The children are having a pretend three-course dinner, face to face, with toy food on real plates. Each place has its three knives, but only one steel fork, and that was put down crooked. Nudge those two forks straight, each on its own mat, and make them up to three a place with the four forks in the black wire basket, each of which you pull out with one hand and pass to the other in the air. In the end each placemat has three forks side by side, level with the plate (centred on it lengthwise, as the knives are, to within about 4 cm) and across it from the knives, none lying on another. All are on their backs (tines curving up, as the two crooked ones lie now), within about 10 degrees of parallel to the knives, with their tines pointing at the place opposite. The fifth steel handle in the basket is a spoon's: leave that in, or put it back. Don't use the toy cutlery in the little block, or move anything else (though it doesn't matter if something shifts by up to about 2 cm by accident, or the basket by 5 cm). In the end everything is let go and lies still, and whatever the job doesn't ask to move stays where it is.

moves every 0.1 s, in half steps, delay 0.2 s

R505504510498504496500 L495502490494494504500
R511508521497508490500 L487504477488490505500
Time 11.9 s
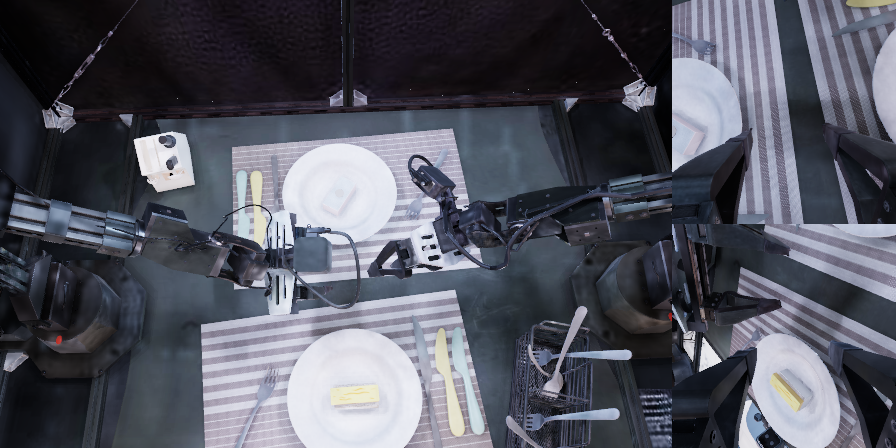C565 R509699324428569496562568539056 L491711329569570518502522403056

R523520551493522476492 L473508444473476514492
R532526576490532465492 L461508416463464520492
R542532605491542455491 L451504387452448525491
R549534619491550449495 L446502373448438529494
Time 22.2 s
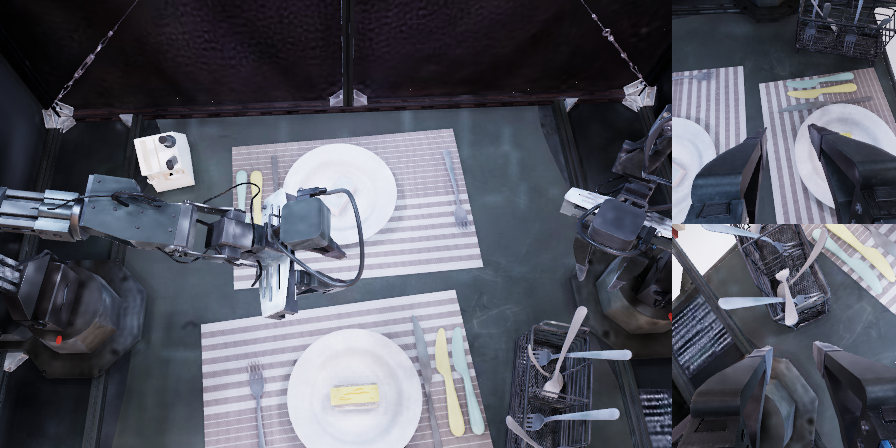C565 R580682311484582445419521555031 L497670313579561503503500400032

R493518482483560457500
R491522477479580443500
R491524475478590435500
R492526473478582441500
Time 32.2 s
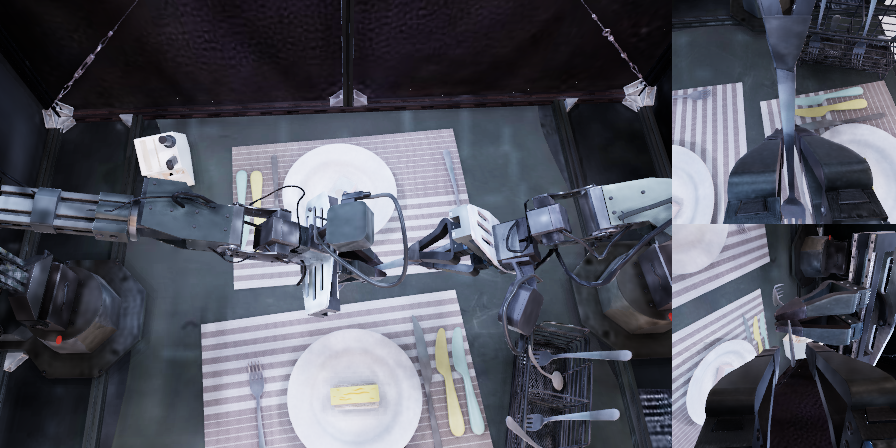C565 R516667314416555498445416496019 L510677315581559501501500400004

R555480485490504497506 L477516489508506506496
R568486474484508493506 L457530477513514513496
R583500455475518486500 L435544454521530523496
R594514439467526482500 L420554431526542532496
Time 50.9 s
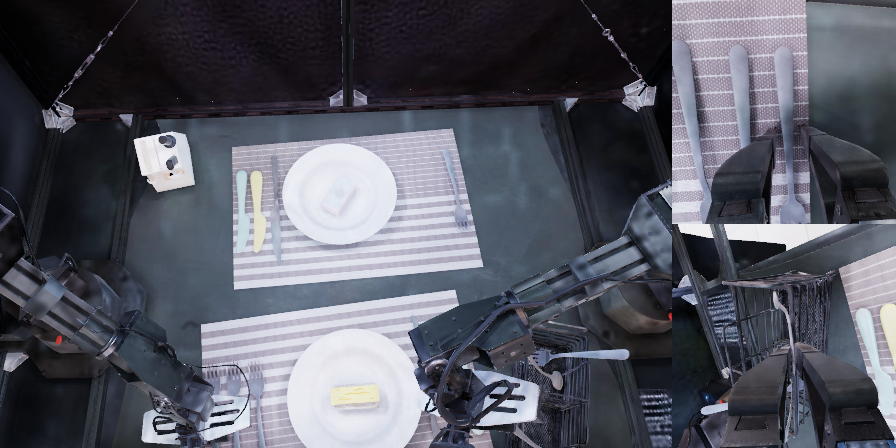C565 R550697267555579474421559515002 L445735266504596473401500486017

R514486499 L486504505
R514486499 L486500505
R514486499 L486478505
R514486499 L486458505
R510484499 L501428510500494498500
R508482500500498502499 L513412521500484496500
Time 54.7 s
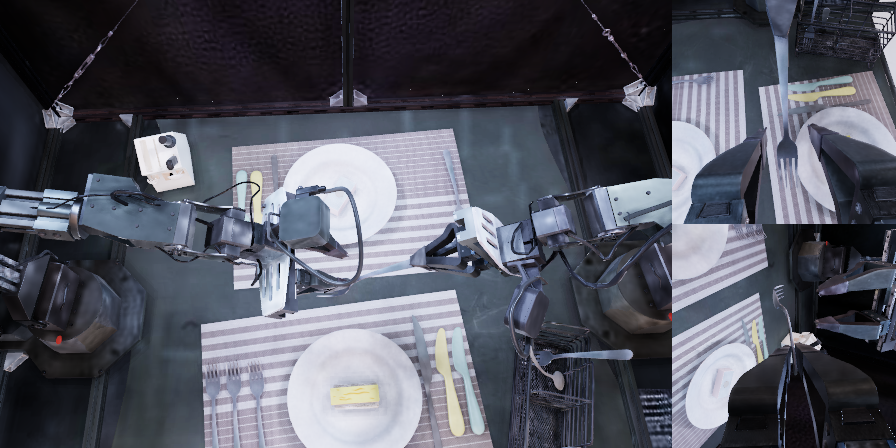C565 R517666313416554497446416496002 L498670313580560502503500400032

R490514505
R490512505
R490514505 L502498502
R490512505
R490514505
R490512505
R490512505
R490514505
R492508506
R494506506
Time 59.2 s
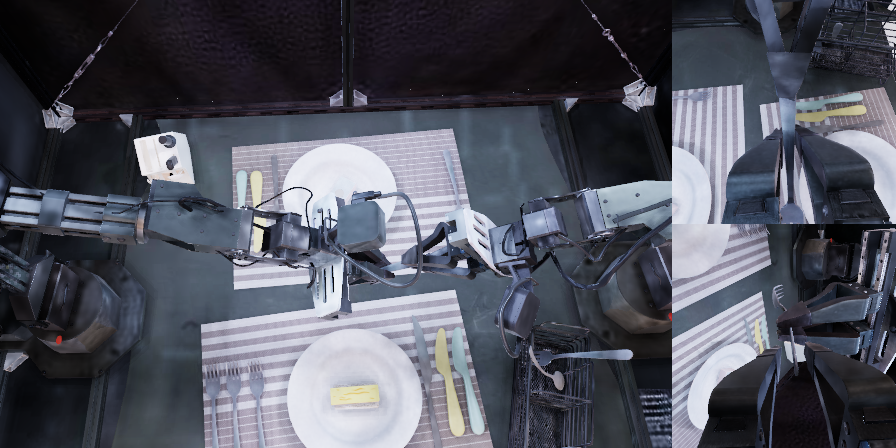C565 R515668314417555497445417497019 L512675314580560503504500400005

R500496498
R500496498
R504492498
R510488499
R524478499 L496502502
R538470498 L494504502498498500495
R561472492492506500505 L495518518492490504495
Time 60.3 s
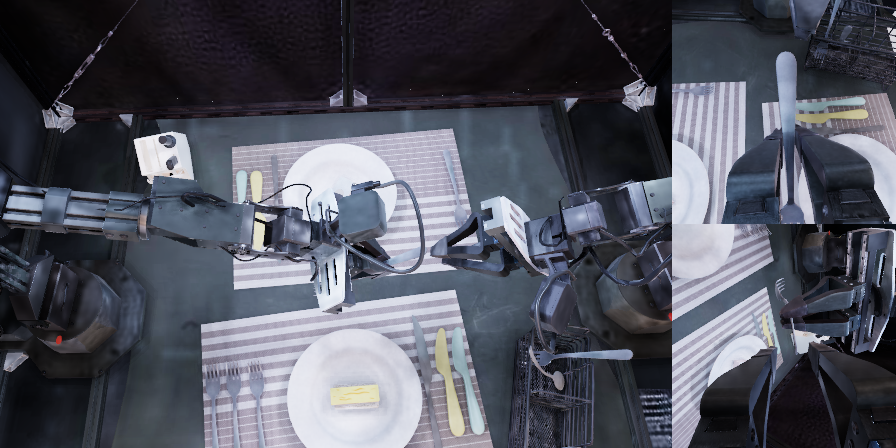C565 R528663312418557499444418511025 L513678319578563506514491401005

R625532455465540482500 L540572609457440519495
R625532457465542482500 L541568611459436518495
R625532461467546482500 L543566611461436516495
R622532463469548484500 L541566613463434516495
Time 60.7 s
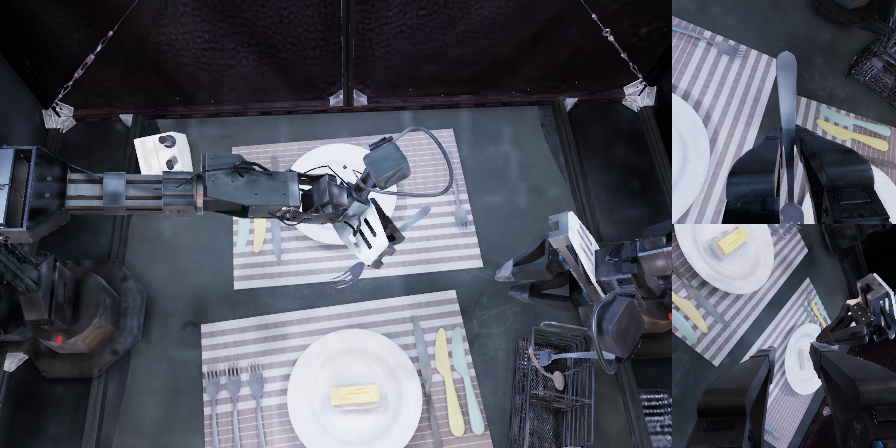C565 R550668303425566502443434549026 L519692339566574514551470419005

R622532463473548486500 L541566615467432514495
R622532465475548488505 L541564613469430512495
R620530465477550489505 L541562615473430512495
R616530465479550491500 L539562611477432511495
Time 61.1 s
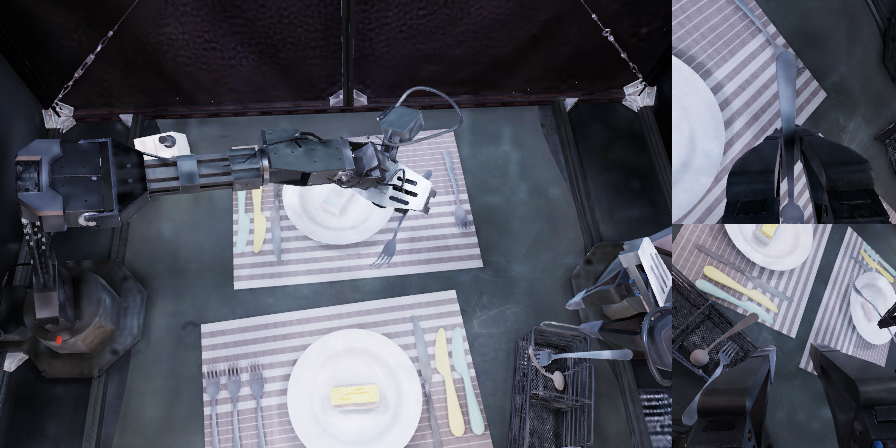C565 R572673295435575507458456580028 L527705358551584521582461457005

R612528465479550491500 L538560608481432509495
R586526473484538493500 L531550586488446505495
R563528480490528495500 L526544566492460504495
R533522490496516500500 L518524537496478502495
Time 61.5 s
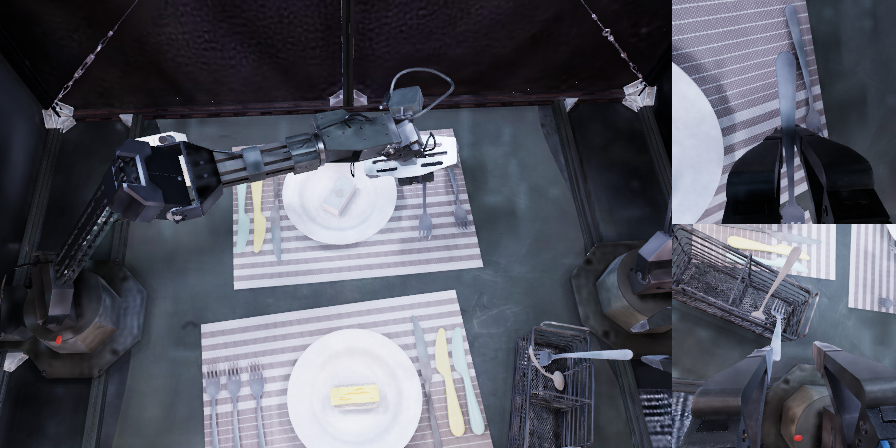C565 R592679289444582514484473595030 L533718377535590527593464500005

R514516495 L511508517500490500495
R504508500 L506494504
R498504504 L502486502
R498502506506498502500 L502484502
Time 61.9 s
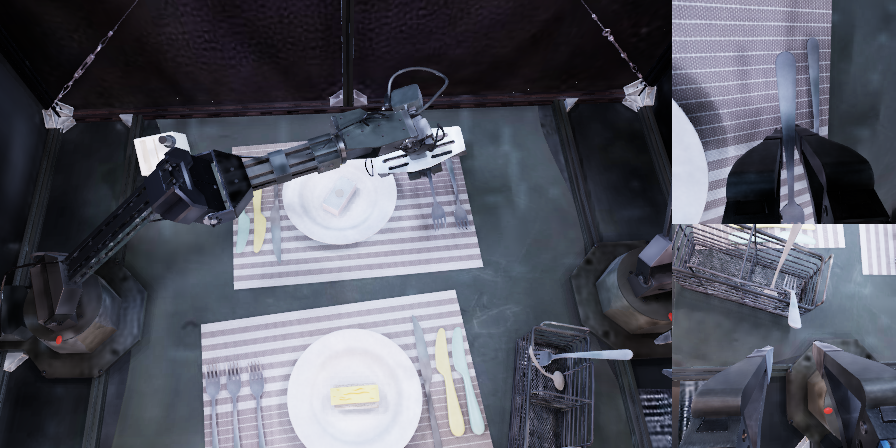C565 R596682287446583515491477597030 L535724382531591528593465510005

R498502504 L502484500
R498502506506498502500 L500484500
R496500504506498502500 L500484500
R496500504506498502500 L500484500
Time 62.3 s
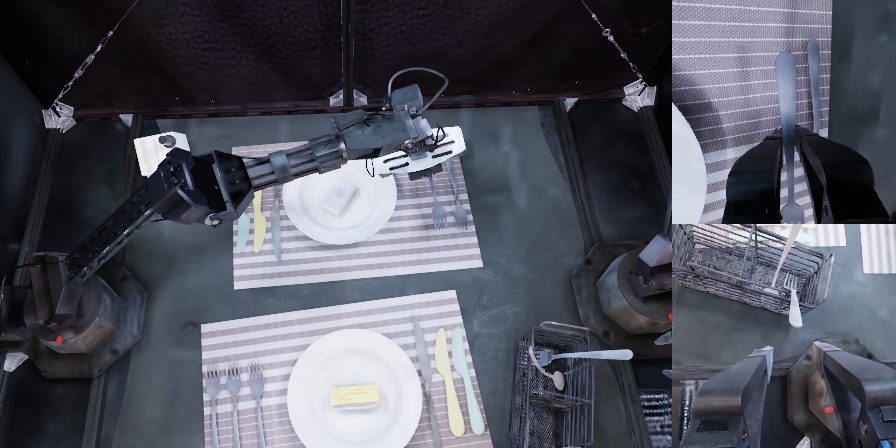C565 R596683287447583515491477597030 L536724382531591529593465510005

R498502504506498502500 L500484500
R496502504506498502500 L500484500
R496500504506498502500 L500484500
R496500506506498504500 L500484500
R496500504506498504500 L500486498
R496500504506498504500 L500486498
R494502506512490503500 L504492500
R492504508516480501500 L504500502
R487512509534454496500 L510516507500500494495
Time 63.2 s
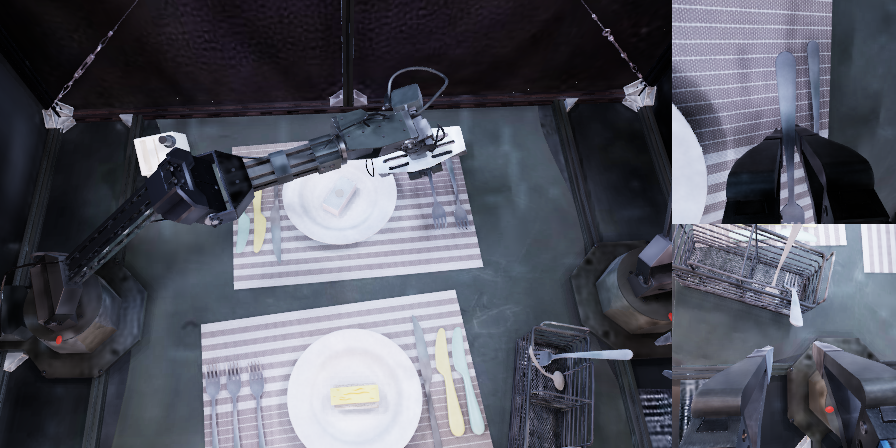C565 R596683287447583515490477597030 L535724382531591529593465510005

R481518511549436493500 L511536513502500492495
R477522513561418492500 L509552513500500492495
R475526515569408490500 L503560514
R473528516565414490500 L499550510
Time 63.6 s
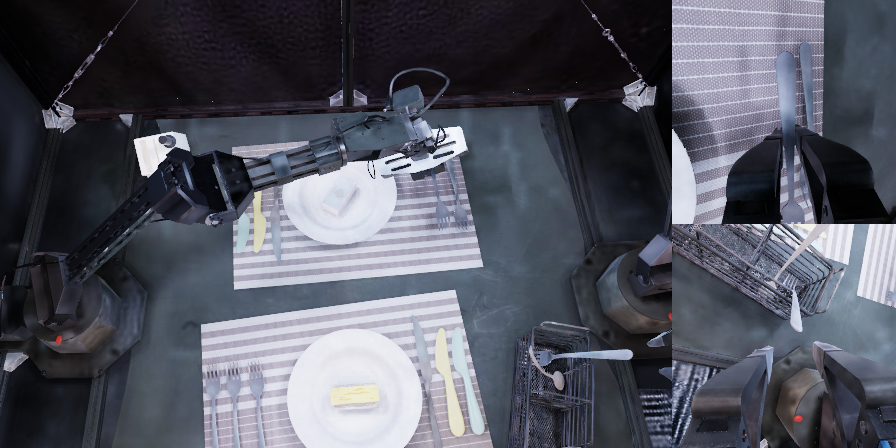C565 R595686288446583516456456578030 L538727383536589530591460509005

R473526514557426491500 L498542504
R473528512538450494500 L498530500
R473528512526468498500 L496524500
R475526511514484501500 L494518502
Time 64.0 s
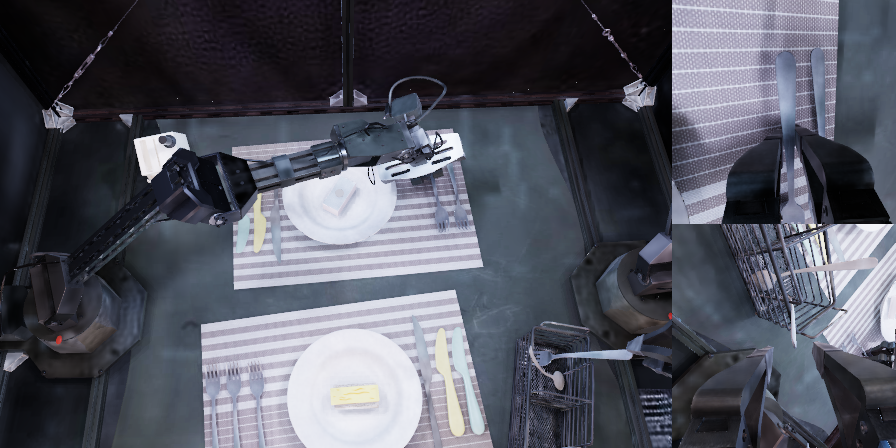C565 R591691289444581516425442531030 L538733385536588530591459509005

R479522511508494502500 L496514500
R483516511506496502500 L496512502500500502514
R488510507504496502500 L494514502500500502513
R492506508504498502469 L496510502500500500510
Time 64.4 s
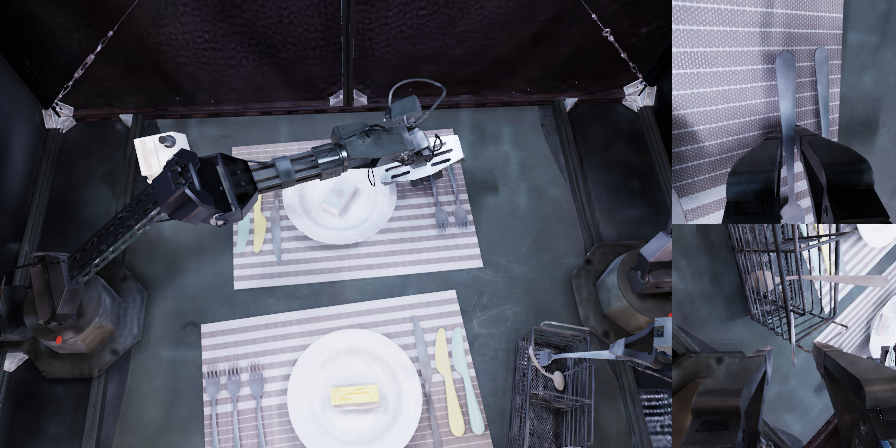C565 R588695290444581516423442525030 L539734385536588530591459509007

R494502508506498504469 L494512498
R494500508506498504482 L492514498
R496500506506498502500 L492510500
R496500506506498502500 L492512498
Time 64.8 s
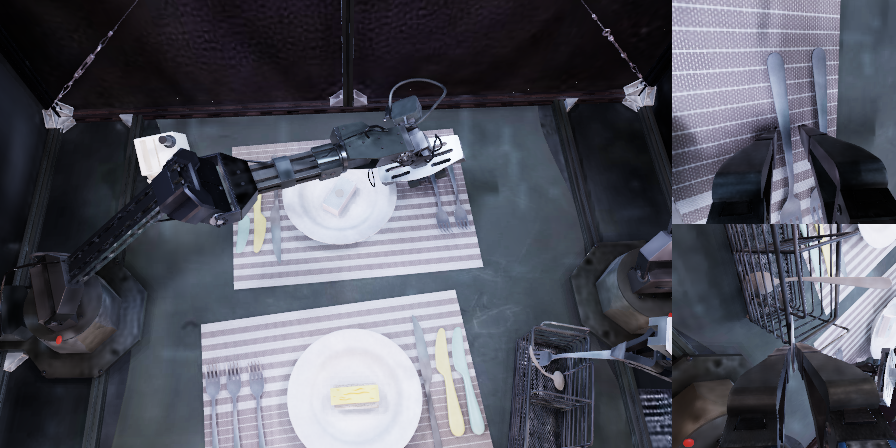C565 R588695290444581516423442525002 L539734385538588530590458509016

R496500506506498502500 L492512500
R496500506506498502499 L492506500
R496500506506498502499 L492502498
R496500506506496502499 L492480500
R496500506506496502499 L490462495
R498496506 L485432483502506502500
R500490506504496502499 L481400475504516498500
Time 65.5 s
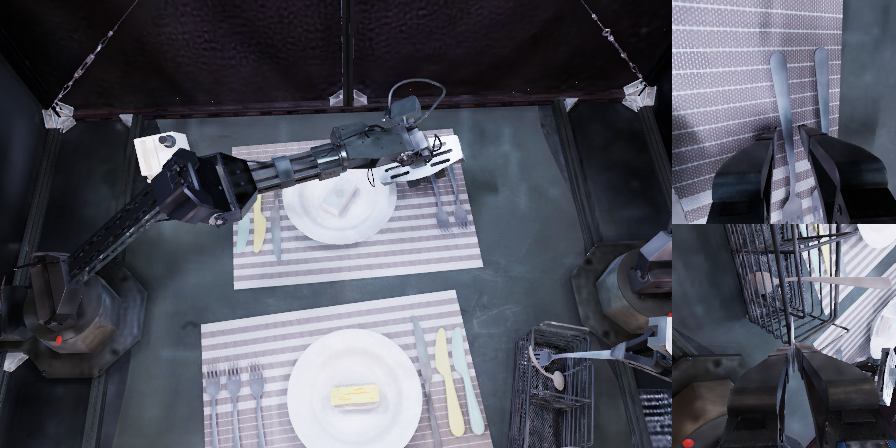C565 R588695290444581516423442525002 L537734384535589529591461510016

R504476506502496500499 L469386448510532495505
R510464505500496500499 L454394427514544495505
R516450499498494500499 L450402403518556493505
R518442499498492498499 L446410391520562493500
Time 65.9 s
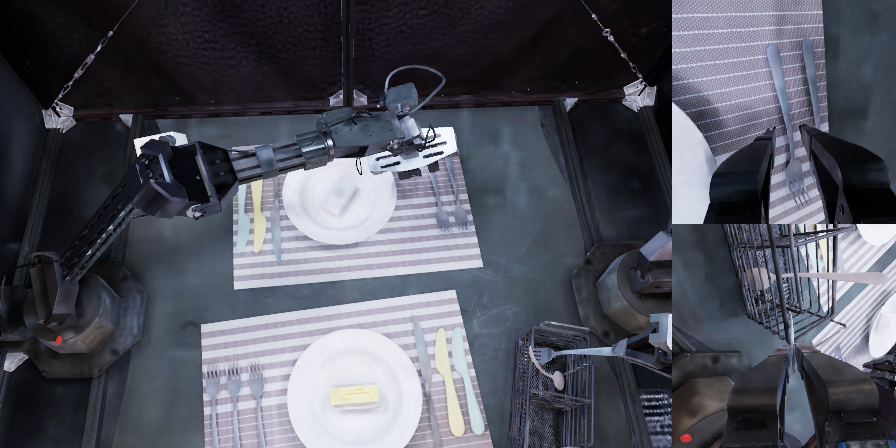C565 R588693291444581516423442526002 L532718379540587528591460494020

R522430497498492500499 L443416388523562491500
R522420497498494502499 L440420390525562491500
R522408495502494504499 L440420392527560492505
R520400493502494506499 L440422390527560490505
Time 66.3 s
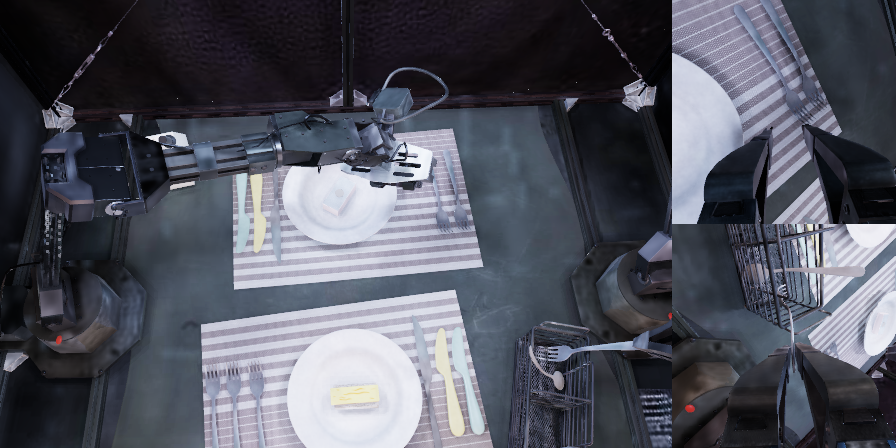C565 R592682291445582512421444525002 L522703362553582522580460455023

R500394498504494508499 L438426390529558490505
R484394501506494508499 L438430392531558490500
R455392509506496506499 L438432392533556488500
R433392514506496506499 L438432392535554488500
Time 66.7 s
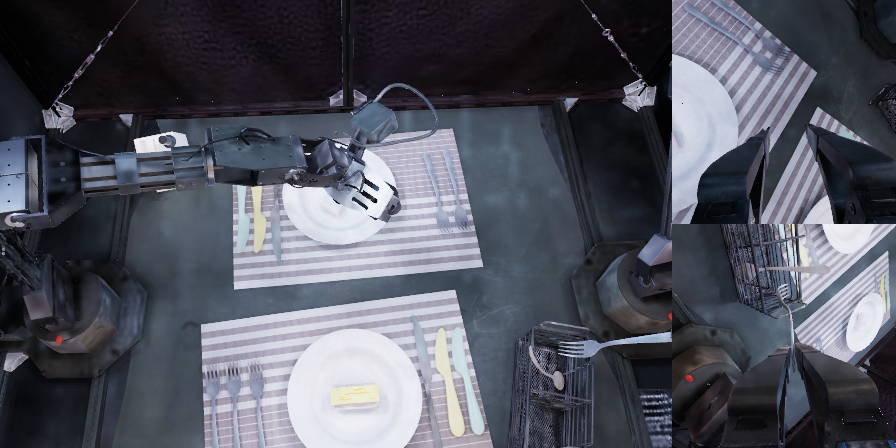C565 R594665290443581510422442522002 L512688344565575515556467424028

R412406523504498506499 L438434394537552486505
R402420526504496508499 L438436394539552486505
R390448529503492510499 L448448405535548488500
R382468533503490512499 L457460415533542490500
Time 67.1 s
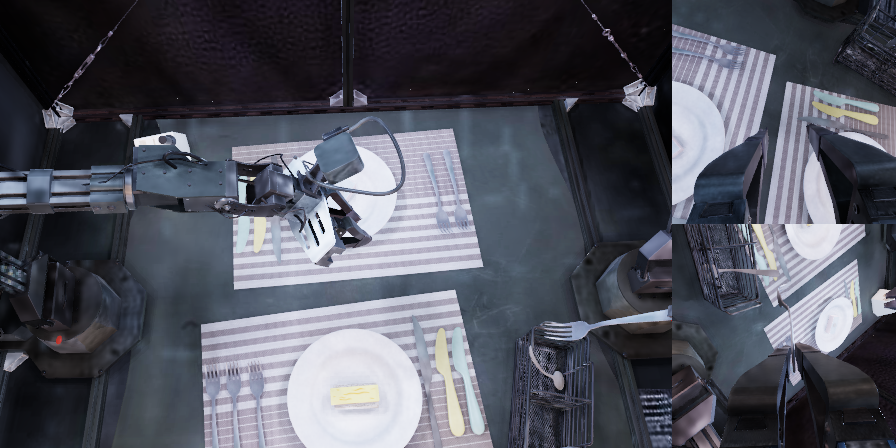C565 R581649293440580510422440517002 L501674327575565509525483405032

R374490535503490514499 L477484443522528495500
R372500536503490516499 L494504460516518499500
R376520537505488516499 L509518479508510500500
R378534537505488514499 L515526489504506502500
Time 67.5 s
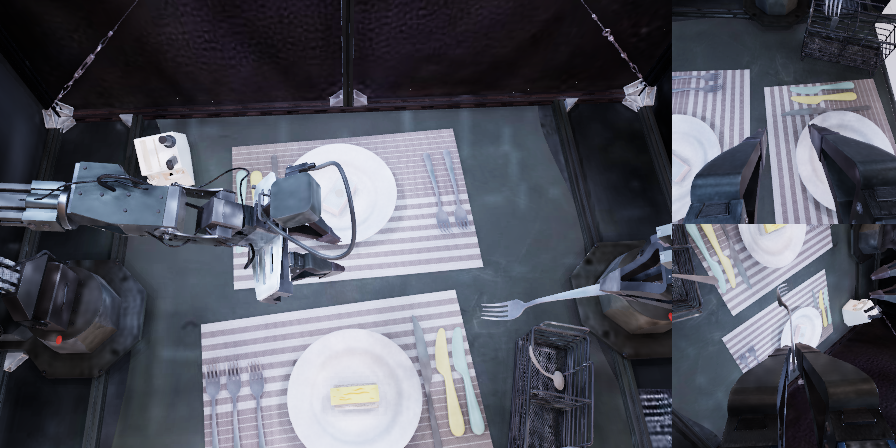C565 R559645299433574507427433512002 L495666316581559503506497400033

R384550533505486516499 L516528493
R388562533505486516499 L514530493
R392574534503484518499 L510528495500502506500
R394578534503484518499 L508526492
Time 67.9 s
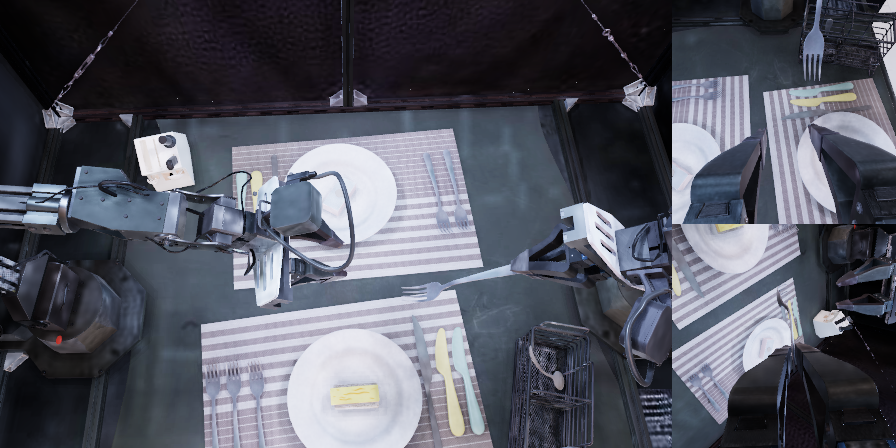C565 R538652306425566504434425505002 L497666315581558503504499400033

R404570532501488518499 L508524494
R414564527501490516499 L506524494
R441546517501492512499 L506522494
R461532512502494508499 L506522492
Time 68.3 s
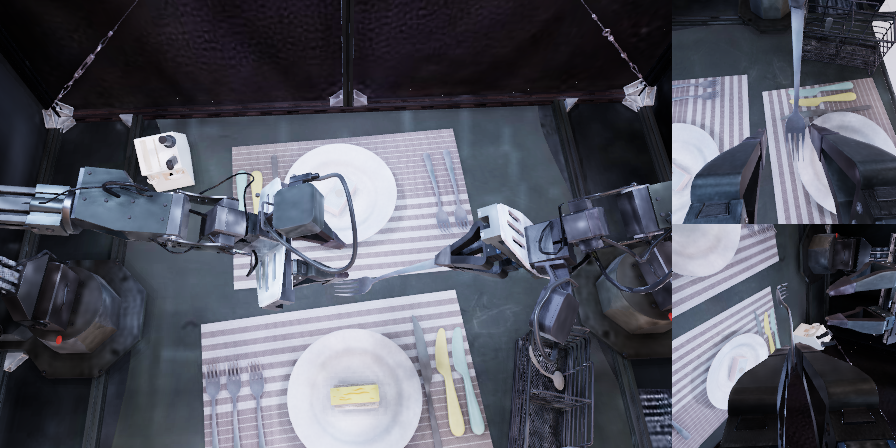C565 R520664312418558499442418499002 L497667315581558503504499400033

R482516505502496504499 L506524492
R494510500 L506522494
R502504498 L506522494
R502502498 L506520494
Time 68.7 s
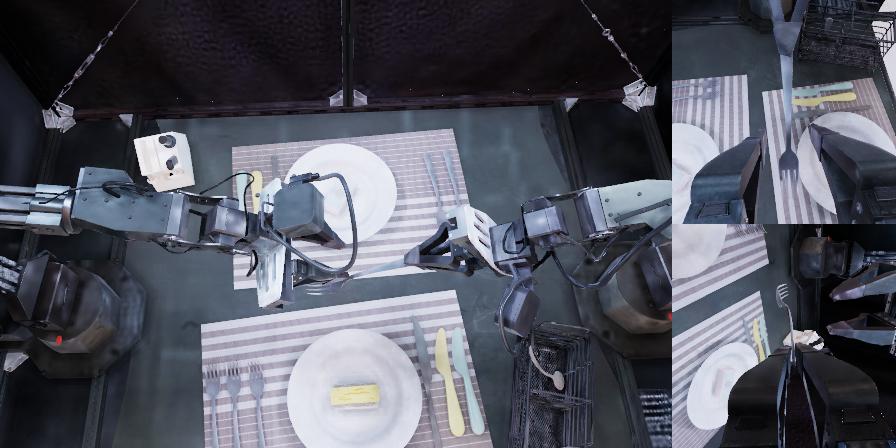C565 R515667314416554498446416498002 L497667315581558503504499400033

R502504498 L506524494
R502504496 L506522496
R504504498 L506524494
R504502498 L506524494
R502504498 L506524494
R502504498 L506522494
L506522494
R502504498 L506522494
L506522494
L510524493
R504502498 L516528495
R504502498 L528534494
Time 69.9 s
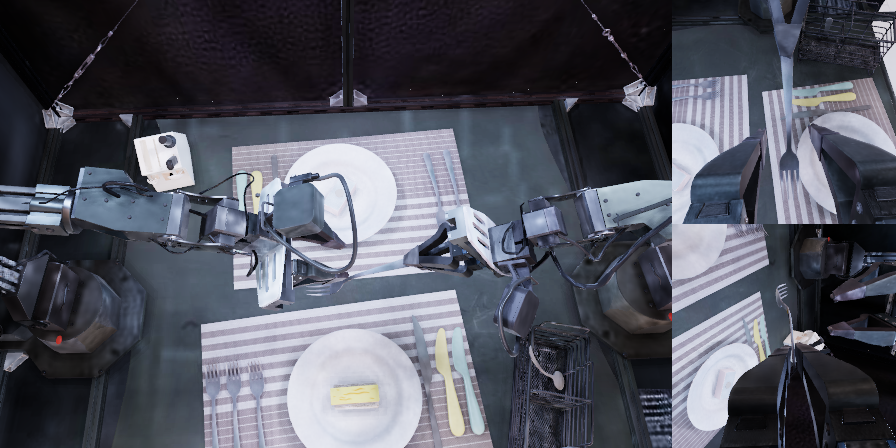C565 R515668313416555497445416498002 L497667315581558503504499400033

L540540494
L549542493
L554540495500500500500
L550536495
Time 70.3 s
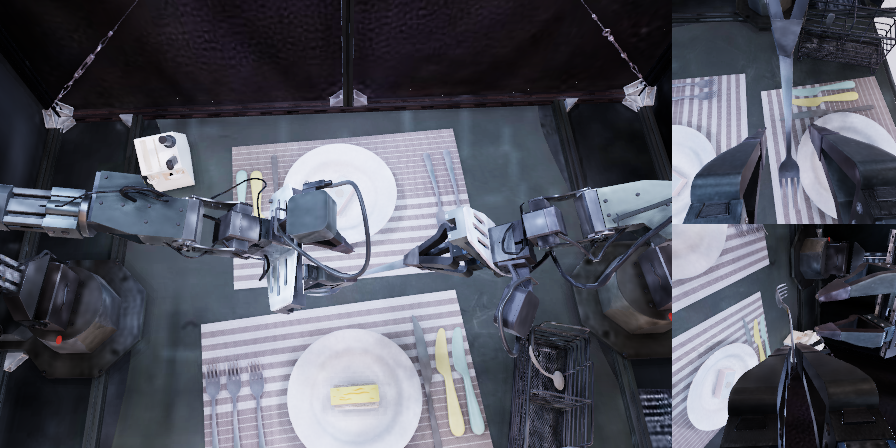C565 R515668313416555497445416498002 L502671315581559502504499400033

L544534497
L536528496
L530526498
L522522497
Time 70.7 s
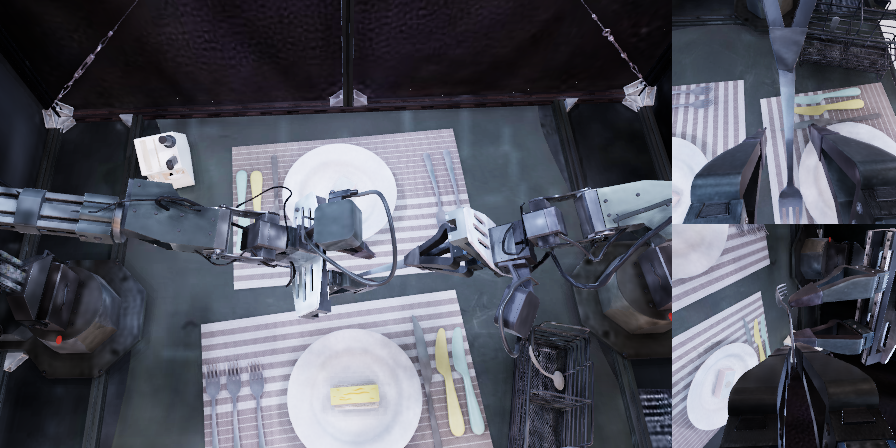C565 R515668314416555497445416497002 L508675314581559503504499400033

L518520497
L514514497500502502467
L512512497500502502467
L508512500500500502480
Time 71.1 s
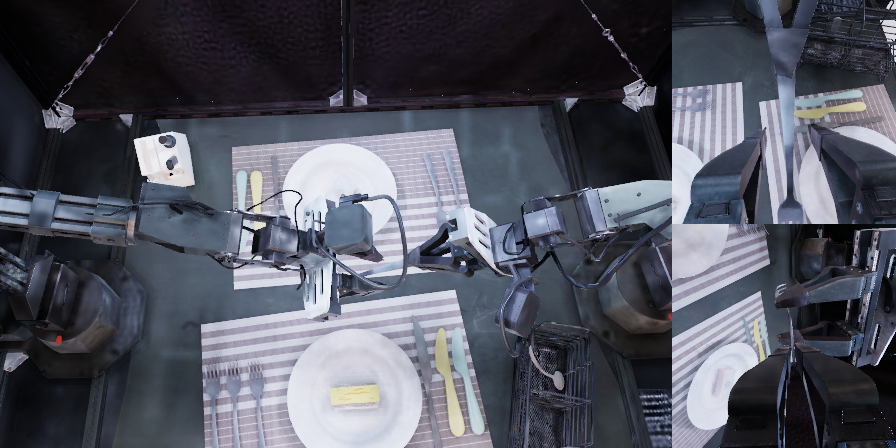C565 R515668314416555497445416497002 L510677314581559502503499400020

L508512498
L508512498
L508512498
L508512498
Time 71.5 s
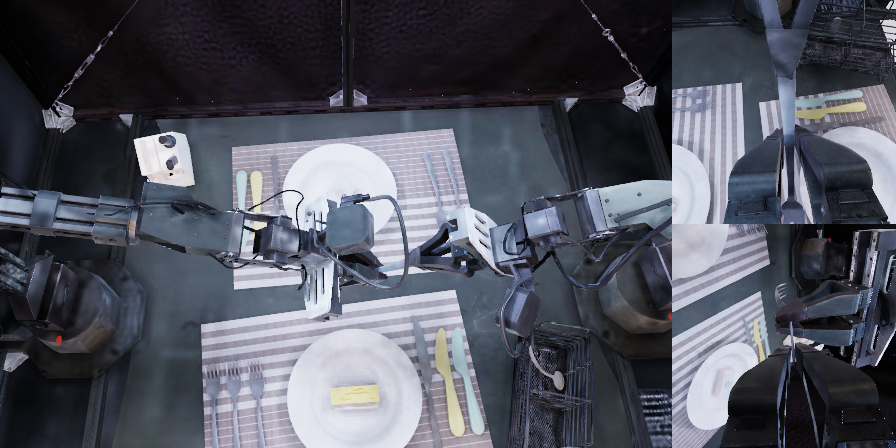C565 R515668313416555497445416497002 L510677314581559502503500400004

L508512498
R500502500500500500519 L508512498
R498500500500500500519 L508512498
R498500500500500500514 L508512496
L508512498
L508512498
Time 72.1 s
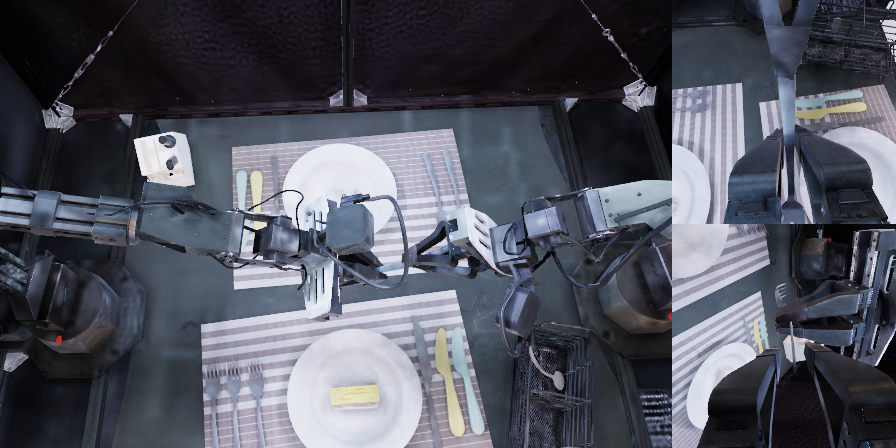C565 R515668313416555497445416497019 L510677314581559502503500400004

L506514496
L508512496
R506498500 L508512498
R510492501 L508512498
R530480502 L508512498
R548472503 L508514498
R566466500 L508512498
